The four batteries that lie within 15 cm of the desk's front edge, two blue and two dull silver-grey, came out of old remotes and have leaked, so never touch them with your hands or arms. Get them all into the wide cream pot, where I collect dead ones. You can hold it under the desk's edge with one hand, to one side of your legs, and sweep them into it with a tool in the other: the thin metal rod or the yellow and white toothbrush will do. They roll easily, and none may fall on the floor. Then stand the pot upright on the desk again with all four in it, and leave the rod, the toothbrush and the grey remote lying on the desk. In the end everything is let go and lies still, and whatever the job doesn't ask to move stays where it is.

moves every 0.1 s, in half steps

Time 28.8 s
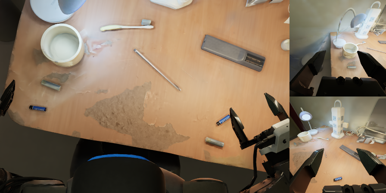C584 R572663258460527587591504541082e560670193 L436668270533529590594495467082e448676203

R493502502500486500460 L515510505494510504468
R486504504502470501460 L531520513490518509468
R477506507503450499468 L552532522483532518481
R470508509503438499488e554470516 L565540527478540522500
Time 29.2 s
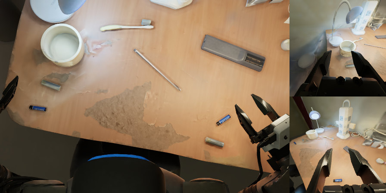C584 R570663259443527578581503558039e565668195 L442672272542537583589498455051e446675204

R466510507503432499500e558464522 L571544529474544525500
R462508506504428501500 L573546527475544523500
R457518508502430501500 L573546527475544523500
R449526512499430496500 L573548527475544523500
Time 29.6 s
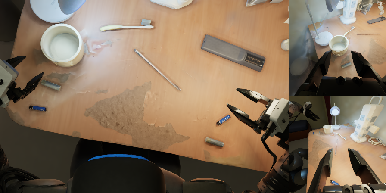C584 R563666261417530547550502587037e576660200 L455679277556554563574502433051e441671210

R442548516493458489500 L571550527474544525500
R440564520489486482500 L569552526473544524500
R441574524488510475500e501494490 L556546522476536521500
R443576525485520469500e501494490 L545540516479530518500
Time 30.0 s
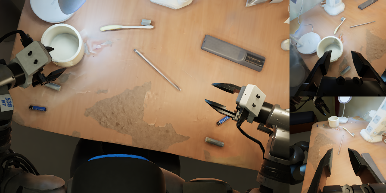C584 R553678264417543536542505591037e579658203 L467687282561569539555499416051e438667221

R443576523485524469500 L525526507488516511500
R444576527487526470500 L507508505495508507500
R447578526486526468500 L499498504
R448578527485526465500 L495492507
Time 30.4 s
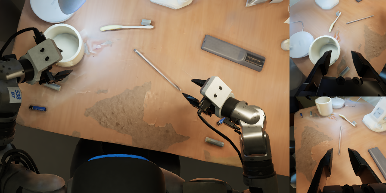C584 R543692268433560543556504582037e577660204 L470690281560573531550496413051e438666225

R457566521487522470500 L495490509
R465554515490518475500 L495490509
R483532507493510485500 L495492507
R492512504499504491500 L496494505
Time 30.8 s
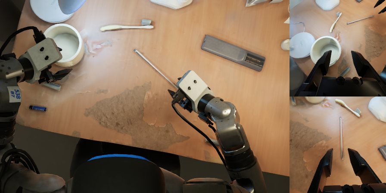C584 R538701270445571543564503577037e574664208 L469690282560573532550497413051e438666225

L499496504
R500494506 L499496504
R500494506
R500494506
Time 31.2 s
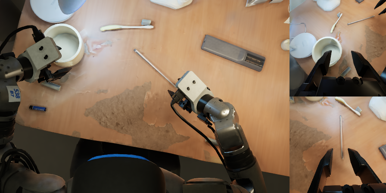C584 R538701270446572544564502577037e574664208 L469689282560573533550498413051e438666225

R500494506
R500496506
R501496504
hold
hold
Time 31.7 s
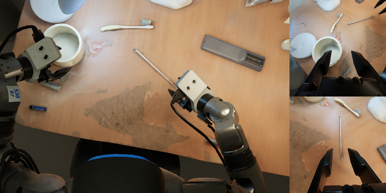C584 R538701270446571545564501576037e574664209 L469689282560573533550498413051e439666225

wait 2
R503516503 L511520506
R507532505499498502500 L521542512
R509548505497496501500 L523550514
R509552503497494501500 L520548509
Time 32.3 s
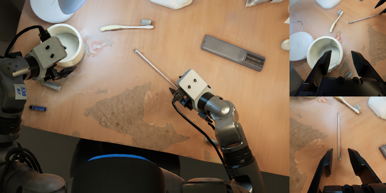C584 R539705272446571545564500577037e573665209 L471695284560573533550497414051e441668226

R506544502 L514540507
R503536497 L513538505
R499526497 L510526501
R499524497 L507516498
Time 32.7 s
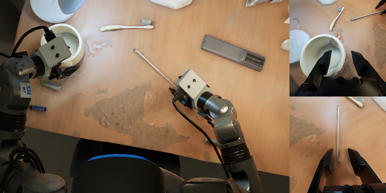C584 R540710273445570545563500578037e572666209 L472700285559573533550498414051e443670226

R499518496498498499464 L508508496500500500460
R501516490494500498464 L508506496501500498460
R505516487492502497478 L508504496501500498464
R506516487492502497495 L507500498501502498483
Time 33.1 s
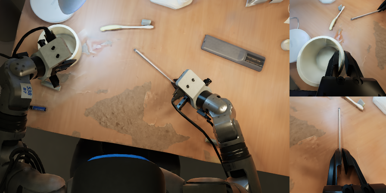C584 R539710273443569545561499579006e572666210 L472700285559573534551498414012e443670225

R506516489492502497495 L507500498499502497489
R506516489492502497495 L505502498498502499489
R506514489492502497495 L504502499500500500489
R506514489492502497495 L503502499
R506514489492502497495
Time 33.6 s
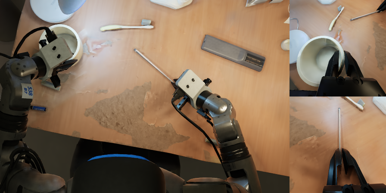C584 R539710273443569545561499579006e572666210 L473700285560573534551498414012e443670225

R506514489492502497495
R506514489492502497495
R506514489492502497495
R506514489492502497495
R506514489492502497495
R506514489492502497495
R502502494496502499495 L501482498
R500490500500500500495 L499464496
R500490500 L493440485501504498490
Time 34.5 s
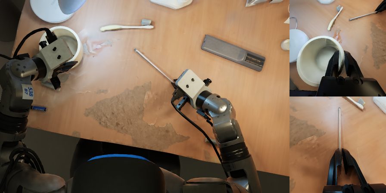C584 R539710273444570545562499579006e572666210 L473698283560574532551496414012e442670224

R502494501 L483420475505504498490
R499482502 L462440434508510494490
R499472502 L447470395507518492490
R465462498497492503495 L438486375510520491490
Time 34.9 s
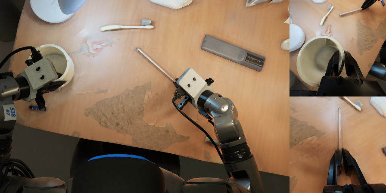C584 R539708273445571545562499578006e572666211 L467694267564572526545491411012e437667212

R431460493495486502495 L437474381519518494490
R394470489492478504495 L443474377518506498490e505454356
R376486480489474502495 L448476374516498501490e524442356
R370496478487472502495 L460476372513484505490
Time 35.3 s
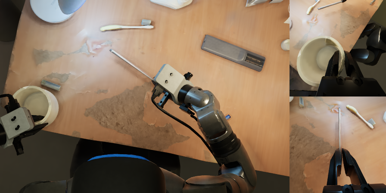C584 R521703273438571535552503585006e568669219 L457693242567569527545491411012e440660186

R372500477485470499495 L465478374514474509490
R376502478486472497495 L470484378508470513490
R377504476487472495495 L473488383505470516490e594424418
R381506478487472495495 L480502400503474516490e573432447
